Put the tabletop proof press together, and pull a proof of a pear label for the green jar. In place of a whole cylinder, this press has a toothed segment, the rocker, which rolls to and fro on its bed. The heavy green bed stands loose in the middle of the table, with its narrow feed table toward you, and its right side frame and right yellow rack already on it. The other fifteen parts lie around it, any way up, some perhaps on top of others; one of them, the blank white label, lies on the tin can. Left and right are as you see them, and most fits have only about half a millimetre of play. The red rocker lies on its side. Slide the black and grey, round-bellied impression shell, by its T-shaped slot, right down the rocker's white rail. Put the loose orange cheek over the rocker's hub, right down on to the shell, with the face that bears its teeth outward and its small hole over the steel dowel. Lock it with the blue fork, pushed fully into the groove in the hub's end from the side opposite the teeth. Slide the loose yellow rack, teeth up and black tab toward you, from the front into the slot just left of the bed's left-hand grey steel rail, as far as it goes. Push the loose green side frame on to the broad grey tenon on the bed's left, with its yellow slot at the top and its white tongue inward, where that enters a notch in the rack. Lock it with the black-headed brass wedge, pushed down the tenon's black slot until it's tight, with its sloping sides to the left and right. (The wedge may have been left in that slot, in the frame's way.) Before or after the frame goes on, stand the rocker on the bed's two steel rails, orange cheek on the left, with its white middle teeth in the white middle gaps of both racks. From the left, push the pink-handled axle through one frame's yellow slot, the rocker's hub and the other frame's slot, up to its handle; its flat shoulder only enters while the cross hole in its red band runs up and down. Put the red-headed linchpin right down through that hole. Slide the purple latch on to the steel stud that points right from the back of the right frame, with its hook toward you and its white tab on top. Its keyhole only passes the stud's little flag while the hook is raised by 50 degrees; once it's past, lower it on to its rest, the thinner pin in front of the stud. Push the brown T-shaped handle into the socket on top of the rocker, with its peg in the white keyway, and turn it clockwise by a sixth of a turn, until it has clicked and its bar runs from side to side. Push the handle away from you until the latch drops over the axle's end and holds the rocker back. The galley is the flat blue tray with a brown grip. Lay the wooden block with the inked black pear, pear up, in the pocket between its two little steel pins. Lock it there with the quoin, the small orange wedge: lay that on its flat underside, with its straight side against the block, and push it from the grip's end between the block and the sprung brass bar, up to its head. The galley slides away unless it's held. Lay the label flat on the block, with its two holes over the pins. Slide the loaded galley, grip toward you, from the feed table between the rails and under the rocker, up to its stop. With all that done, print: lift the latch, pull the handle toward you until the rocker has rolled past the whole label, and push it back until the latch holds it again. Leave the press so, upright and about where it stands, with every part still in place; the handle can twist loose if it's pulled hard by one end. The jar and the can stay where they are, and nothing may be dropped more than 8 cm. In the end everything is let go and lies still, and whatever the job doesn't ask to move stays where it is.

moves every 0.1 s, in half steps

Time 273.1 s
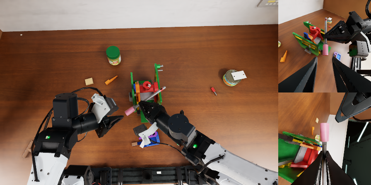C569 R501652296431525567474404509010 L486651283576553537553482417035

R484484499510494502491
R489482501510496502491
R493480499508496503491
R493478499509498505491
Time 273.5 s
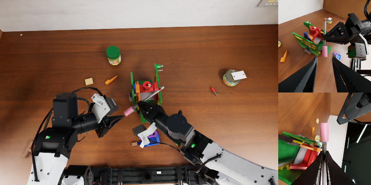C569 R500652296430525567472404508010 L486651283576553537553482417035

R493476499507498506491
R493478499507498506491
R496482502506498504491
R498484501504498505491
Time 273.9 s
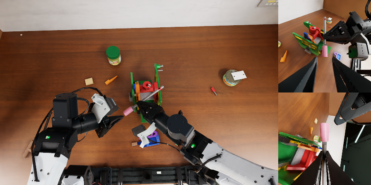C569 R500651296430523567474404505010 L486651283576553537553482417035

R497490499
R497490499
R500492500
R500494500
R500494500
